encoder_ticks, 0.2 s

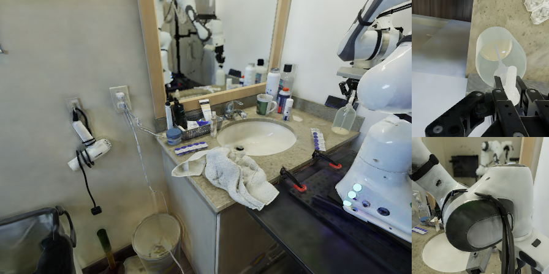R joints -30 1 -27 -144 -7 153 32, 272 -421 162, 1 -15 -99, 99 12 -1, 19. Camera -104 622 498, 72 -46 -51, -54 -84 0
1712,2062,1745,415,1964,3785,2411,19

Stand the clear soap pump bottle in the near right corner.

1710,2085,1743,424,1964,3812,2405,0
